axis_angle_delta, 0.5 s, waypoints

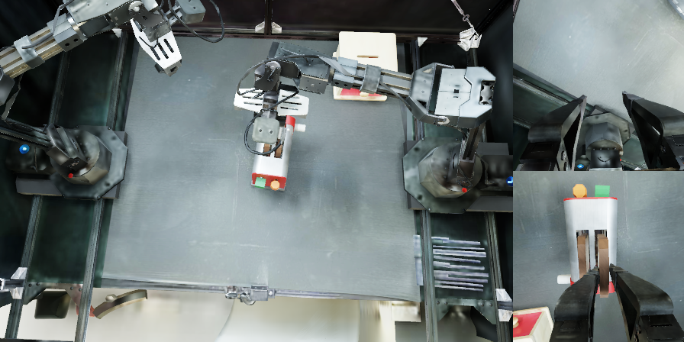R 47 -10 201, -27 3 -96, 11 99 0, 10. L 173 226 257, 4 -7 -100, -82 -57 0, 41. Camera -277 1 1035, 26 2 -97, 4 -100 -1

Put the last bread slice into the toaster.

right position: 0.0 -0.1 -2.4; rotation: -0.82 0.03 0.58 0.7; gripper: 0.0
left position: -0.1 0.0 0.1; rotation: 0.29 0.96 -0.07 0.3; gripper: 4.2
